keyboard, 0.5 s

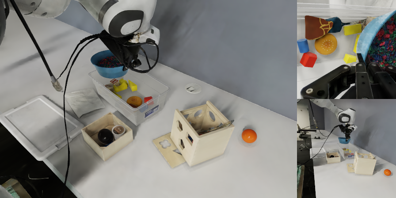R -95 470 752, -25 93 28, -63 -38 68, 5. Camera 661, 0 64 76, 100 1 0

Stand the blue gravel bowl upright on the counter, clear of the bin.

> a49 f6 w41 i1 x5
